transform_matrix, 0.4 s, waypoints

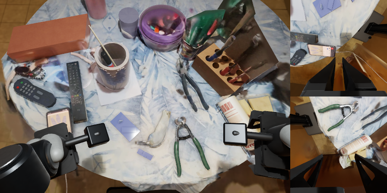R 348 -214 176, 0 0 -100, 98 -17 0, 89. L 345 230 134, -1 0 -100, -94 -33 1, 18. Camera 308 68 638, 34 -6 -94, -3 -100 5
right matrix: 0.175 0.985 -0.002 0.348 0.985 -0.175 -0.004 -0.214 -0.004 -0.001 -1.000 0.176; gripper: 0.089
left matrix: 0.331 -0.944 -0.008 0.345 -0.944 -0.331 0.004 0.230 -0.007 0.006 -1.000 0.134; gripper: 0.018

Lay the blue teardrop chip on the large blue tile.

right matrix: 0.174 0.985 -0.001 0.348 0.985 -0.174 -0.005 -0.215 -0.005 0.000 -1.000 0.176; gripper: 0.090
left matrix: 0.329 -0.944 -0.009 0.338 -0.944 -0.329 -0.005 0.235 0.002 0.010 -1.000 0.141; gripper: 0.019
